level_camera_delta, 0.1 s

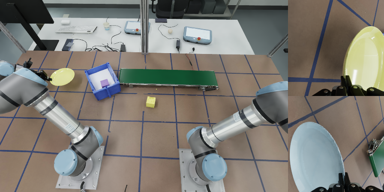R 825 831 473, -55 76 34, -65 -65 40, 5. L -729 910 704, 61 76 20, 73 -65 24, 5. Camera 1028, -1 85 52, 100 1 0

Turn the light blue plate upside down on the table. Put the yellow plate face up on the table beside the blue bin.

R494499512514501523495 L502522499500500499495
